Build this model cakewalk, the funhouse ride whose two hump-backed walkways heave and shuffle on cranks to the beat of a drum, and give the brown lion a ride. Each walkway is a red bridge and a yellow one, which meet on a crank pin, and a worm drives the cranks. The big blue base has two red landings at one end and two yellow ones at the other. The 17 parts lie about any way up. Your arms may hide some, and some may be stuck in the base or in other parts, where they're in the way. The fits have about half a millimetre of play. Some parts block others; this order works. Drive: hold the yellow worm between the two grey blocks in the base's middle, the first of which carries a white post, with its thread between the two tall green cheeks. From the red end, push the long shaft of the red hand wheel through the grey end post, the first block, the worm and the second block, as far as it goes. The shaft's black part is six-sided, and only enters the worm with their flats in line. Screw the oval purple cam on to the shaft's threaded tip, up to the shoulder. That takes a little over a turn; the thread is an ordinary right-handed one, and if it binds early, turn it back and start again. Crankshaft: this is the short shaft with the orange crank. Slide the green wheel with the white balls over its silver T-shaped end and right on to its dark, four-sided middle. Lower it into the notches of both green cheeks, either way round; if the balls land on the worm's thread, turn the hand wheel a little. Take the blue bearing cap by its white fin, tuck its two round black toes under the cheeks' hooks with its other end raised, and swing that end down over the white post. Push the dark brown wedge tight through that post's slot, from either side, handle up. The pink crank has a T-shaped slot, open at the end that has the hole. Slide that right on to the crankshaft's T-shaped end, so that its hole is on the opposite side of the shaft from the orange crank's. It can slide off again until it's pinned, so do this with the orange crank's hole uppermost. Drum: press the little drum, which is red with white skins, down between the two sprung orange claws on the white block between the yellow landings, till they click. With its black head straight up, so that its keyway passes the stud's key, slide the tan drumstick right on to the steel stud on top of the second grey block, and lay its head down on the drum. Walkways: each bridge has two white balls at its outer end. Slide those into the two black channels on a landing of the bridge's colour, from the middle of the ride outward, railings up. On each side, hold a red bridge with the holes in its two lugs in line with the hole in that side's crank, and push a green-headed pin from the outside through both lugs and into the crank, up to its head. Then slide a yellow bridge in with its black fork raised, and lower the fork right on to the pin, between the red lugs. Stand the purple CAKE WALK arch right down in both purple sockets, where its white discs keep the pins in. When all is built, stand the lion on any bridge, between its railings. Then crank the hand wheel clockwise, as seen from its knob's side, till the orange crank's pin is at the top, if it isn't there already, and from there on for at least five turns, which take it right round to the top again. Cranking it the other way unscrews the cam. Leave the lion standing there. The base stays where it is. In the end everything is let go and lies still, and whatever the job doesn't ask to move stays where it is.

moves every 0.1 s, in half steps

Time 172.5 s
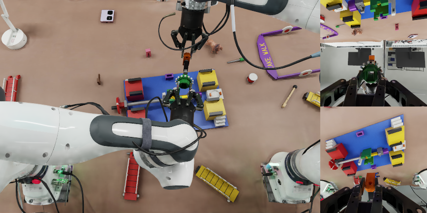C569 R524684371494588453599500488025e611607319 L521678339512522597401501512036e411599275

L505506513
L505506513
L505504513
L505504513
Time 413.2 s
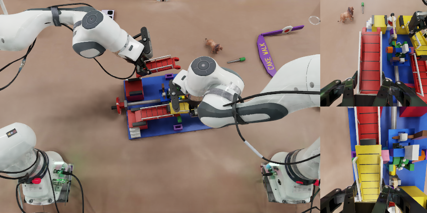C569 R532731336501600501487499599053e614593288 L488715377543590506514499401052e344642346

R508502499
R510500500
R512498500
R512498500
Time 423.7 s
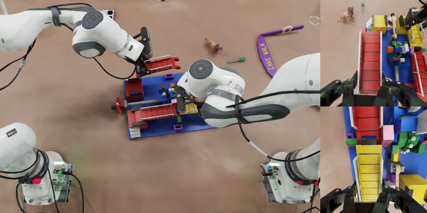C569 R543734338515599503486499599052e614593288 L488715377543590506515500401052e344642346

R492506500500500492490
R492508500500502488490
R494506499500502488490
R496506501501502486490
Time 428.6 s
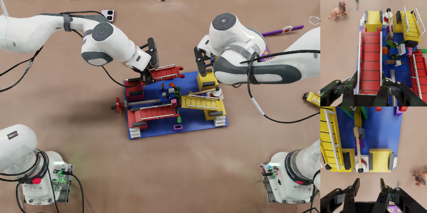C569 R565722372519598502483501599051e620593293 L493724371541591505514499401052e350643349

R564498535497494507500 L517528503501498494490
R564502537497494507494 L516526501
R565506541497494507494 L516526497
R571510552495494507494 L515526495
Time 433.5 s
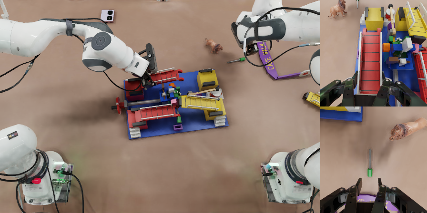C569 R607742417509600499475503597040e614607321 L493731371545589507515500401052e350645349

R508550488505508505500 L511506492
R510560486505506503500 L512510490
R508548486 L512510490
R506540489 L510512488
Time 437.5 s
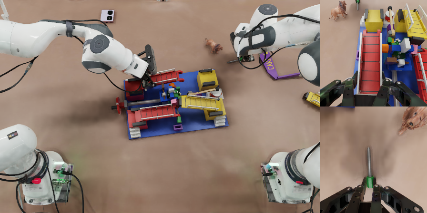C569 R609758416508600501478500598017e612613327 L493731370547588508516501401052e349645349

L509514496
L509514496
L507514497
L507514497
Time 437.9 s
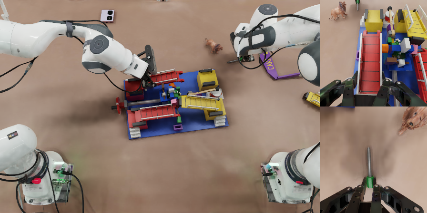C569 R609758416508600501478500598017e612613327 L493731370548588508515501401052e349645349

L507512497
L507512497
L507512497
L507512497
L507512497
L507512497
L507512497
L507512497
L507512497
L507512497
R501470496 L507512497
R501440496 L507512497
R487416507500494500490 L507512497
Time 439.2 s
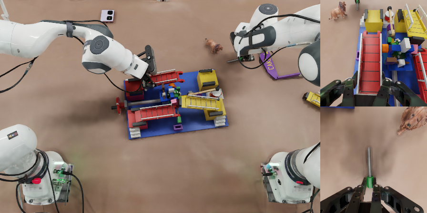C569 R609757416507600502478500598017e612612326 L493731370548588508515501401052e349645349

R474396515500488502490 L507512497
R467390520498482500490 L507512497
R453400531498476500490 L507510497
R442414539498472500490 L507510497
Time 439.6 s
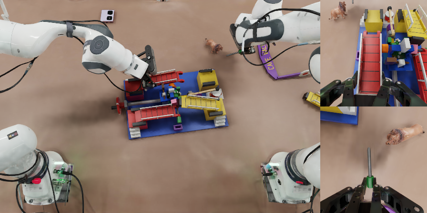C569 R603744420503600504470497595017e614608322 L493731370548588508515501401052e349645349

R436428547498468500490 L507510497
R452448538498474498490 L507510497
R450454538500474498490 L507504497497500496490
R446458539500472498490 L509498496497500494490
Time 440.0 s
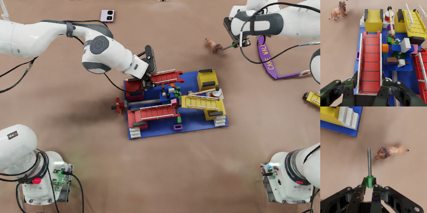C569 R593737424500600505458495590017e614608322 L493731370548587508515501401052e349645349

R435458543500470498490 L511490496499500492490
R450466538497476496490 L509490496499500492490
R444470539497476496490 L516480501500502492490
R438476538500472498490 L521472504502502491490
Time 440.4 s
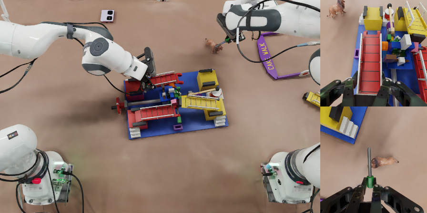C569 R583732428497600506446493584017e613608322 L493734369548588507516499401052e349646349

R426476540500468498490 L525468505502502491490
R444482535500476498490 L525468505502502491490
R439482532500476498490 L525470505502502491490
R433482531500474498490 L525470505502502491490
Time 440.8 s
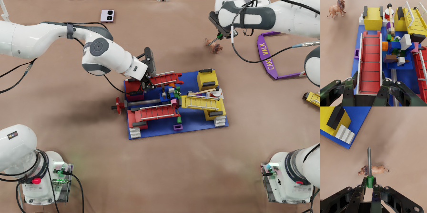C569 R572729430493600507436490576017e612610324 L493734369548588507516500401052e349646349

R420480529498468498490 L525470505502502491490
R436484526498476498490 L525472505500502492490
R433486523500474498490 L525472505500502492490
R428488520500472498490 L523472506500502492490
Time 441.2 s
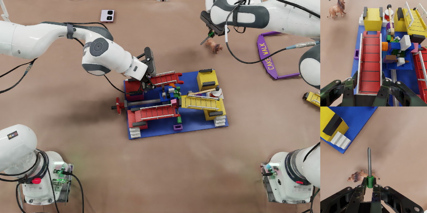C569 R561727432490599507426488566017e610613326 L493733369548587507516500401052e349646349

R418488518500468498490 L523474506500502492490
R436488516500476498490 L523474506501502494490
R434490515500474498490 L523476506501502494490
R430492509500470498490 L523478506501502494490
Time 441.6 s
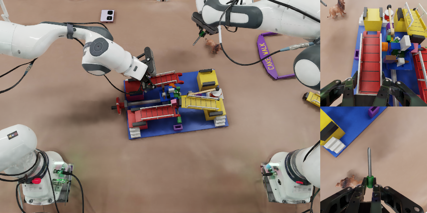C569 R549726431487599506418485555017e607615327 L493733369548587507516500401052e349646349

R421492505500468498490 L523480506501502494490
R414492498502464500490 L523482506501502494490
R413494494502462500490 L522486506501502494490
R424496494502464500490 L522486506501502494490
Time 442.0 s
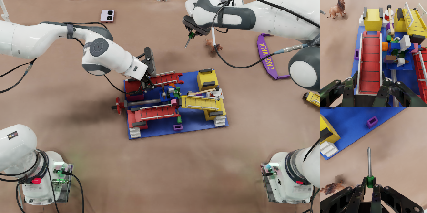C569 R535725428482598505410482540017e605618328 L493733369548587508516500401052e349646349

R428496485502462500490 L522488506501502494490
R429498479502460500490 L520490506501502494490
R444498482502466500490 L520490506501502494490
R450498471502462500490 L517492505501502494490
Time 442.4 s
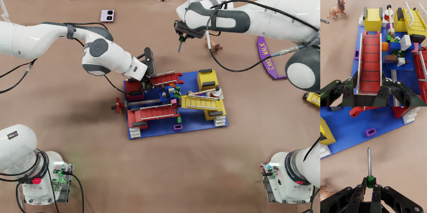C569 R524725423478598502405478522017e603619329 L493734369549587508516500401052e349646350

R452498460504456501490 L513490506
R461498444505452503490 L511490504
R473500434505452503490 L507488505
R492500447504464501490 L507486505
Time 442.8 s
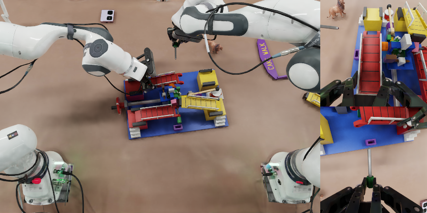C569 R516726415474597498403474499017e603619329 L493734369549587508516500401052e349647350

R497502452504474499490 L505486503
R496500458504482499490 L503486504
R492500459504486497490e518484497 L501486504
R498496468504490497490e520488500 L501486504
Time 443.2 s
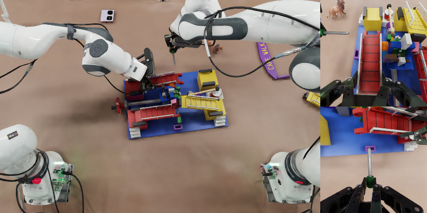C569 R513729409472596496405472489017e604618328 L493735369549587508516500401052e349647350

R500496478503494495490 L501484504
R502498489 L498484502
R501500494503500493490 L498484502
R497504494503502493490 L496484503
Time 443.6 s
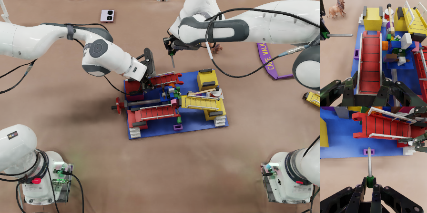C569 R511729406472596495405471486017e605618329 L493735369549587508516500401052e349647350

R497504496503502493490 L496484503
R495506497503504493490e506506509 L496484503
R493508497503504493490e506508511 L494484503
R491508498503504495490 L496484503
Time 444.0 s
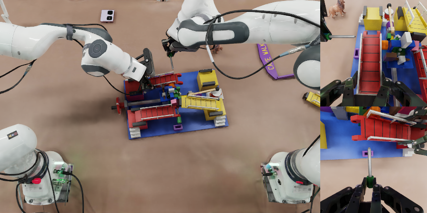C569 R510730404473596496405472485017e606618329 L492735368549587508516500401052e348647349

R497508505 L496484503
R503508507 L498484502
R506506509501504496490 L499484504
R506504509501504496490 L499484504
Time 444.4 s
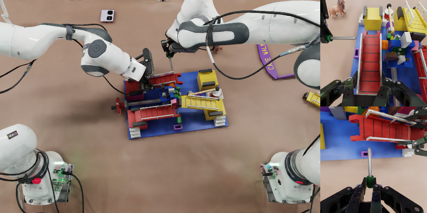C569 R509730404472596496405472486017e606619330 L492735368549587508516500401052e348647349

R504502509501504496490 L499484504
R503504507501504496490 L499484504
R503504507501502494490 L499484504
R503504507501502494490 L499484504
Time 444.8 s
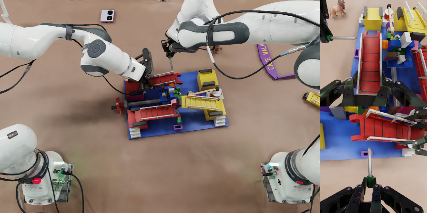C569 R509730404472596496405472486017e606619330 L492734368550586508516499401052e347647349

R503504507501502494490 L501486504
R503502507501504496490 L500490502
R503502507501504496490 L502494502
R501502508
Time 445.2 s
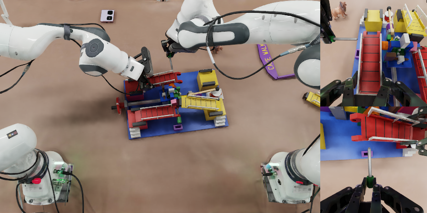C569 R510730404473596496405472486017e606619330 L491733369551586508516500401052e346647349

R501502508
R501502508
R501502506
R501502506
R501502506
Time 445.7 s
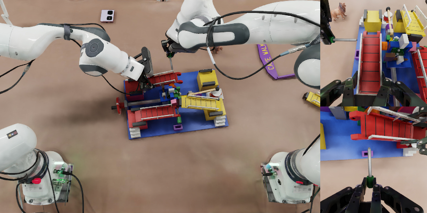C569 R510730404473596497405473486017e606619330 L492733369551585508515500401052e346647349

R501500506
R501500506
R499500504
R499500504
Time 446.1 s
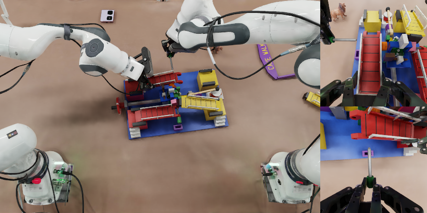C569 R510731404474596497405473487017e606619330 L492733369551585508515500401052e346648349

R499500504
R499500504 L499502504502498498490
R499500504 L499504504503498495490
R496498503 L497504505
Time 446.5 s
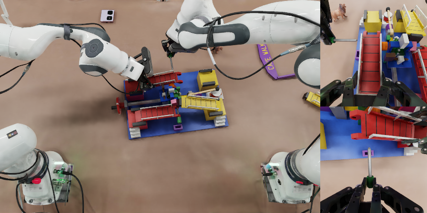C569 R510731405474596497404474487017e606619330 L492732369552585509514501401052e346648349

R496498503 L494504501
L492506500
L487506496
L485504495
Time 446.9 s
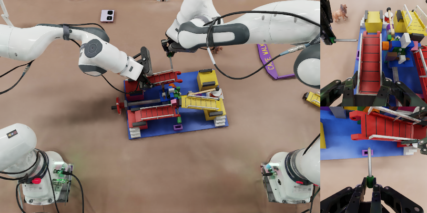C569 R510731405474596497404473487017e606619330 L491733370552585509515502401052e345649349

L480504492
L478504490
L476504490
L476504490
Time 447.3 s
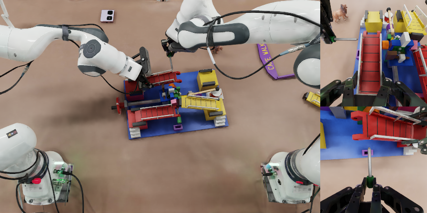C569 R510730405474596497404474487017e606619330 L491733370553584509515501401052e344649349

L478502492
L480502492
L480502492
L482502491
L482502491
L482502493
L482502493
L482502493
L482500493
L482500493
L482500493
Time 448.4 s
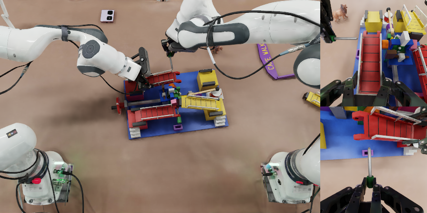C569 R510730405474596497404474487017e606619330 L490733369554584509515501401052e343649348

L482500493
L482500493
L485500495
L485500495
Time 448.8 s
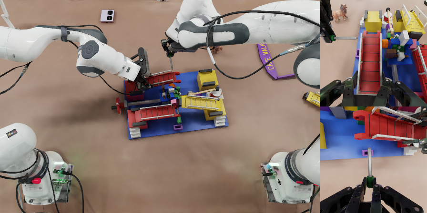C569 R510730405474596497404474487017e606619330 L490733369554584508514501401052e343650348

L485500495
L485500495
L485500495
L485500495
L485500495
L485500495
L485500495
L485500497
L485500497
L495500495
L501500496499496504490
L504500497499496506490
L505500495499496506490
L507500495499496506490
L503500493499496506490
L499500494499496506490
L495500493499496506490
L491500494499496506490
L486500492499496506490
L482500493499496506490
L482500493499496506490
L482500493499496506490
L482500493499496506490
L482500493499496506490
L482500493499496506490
L482500493499496506490
L482500493499496506490
L482500493499496506490
L482500493499496506490
L482500493499496506490
L482500493499496506490
L482500493499496506490
L482500493499496506490
L493500493499496506490
L499500494499496506490
L501500494499496506490
L507500495499496506490
L511500496499496506490
L514500497499496506490
L518500497499496506490
L520500498499496506490
L520500498499496506490
L518500501499496504490
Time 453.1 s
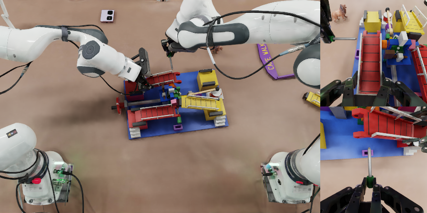C569 R510730405474597497404474487017e606619330 L490733368553584509514501401052e343649348

L515502503
L513502504
L511502502
L509502502
L509502502
L509502502
L509502502
L509502502
L509502502
L509502502
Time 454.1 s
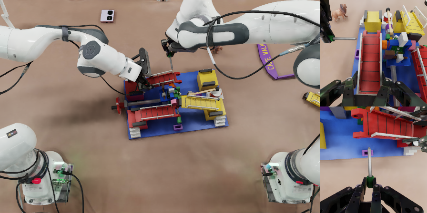C569 R510730405474597497404474487017e606619330 L491733368553584509516500401052e344649349

L507500505
L503500504
hold
L498502502
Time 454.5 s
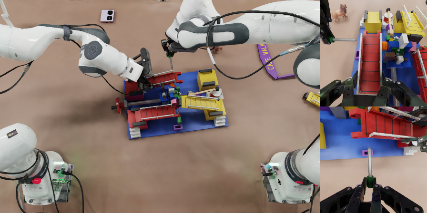C569 R510730405474597497404474487017e606619330 L492733368553585509516501401052e345648349

L498502502
L498502502
L498502502
L498502502
L498502502
L499502504
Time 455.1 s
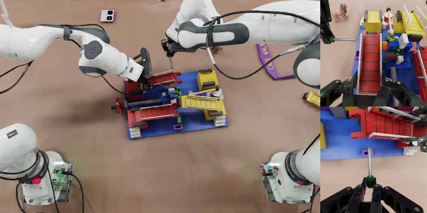C569 R510730405474597497404474487017e606619330 L491733368552585509516501401052e345648349

L499502504
hold
hold
hold
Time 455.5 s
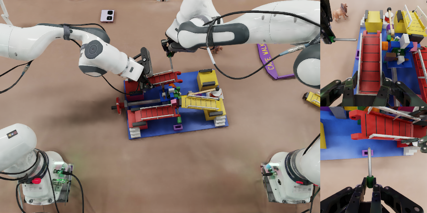C569 R510730405474597497404474487017e606619330 L491733369552585509516501401052e346647349

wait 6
L498500498
L495500497
L491500496
L487500496
L483500495
L481500495
L477498494
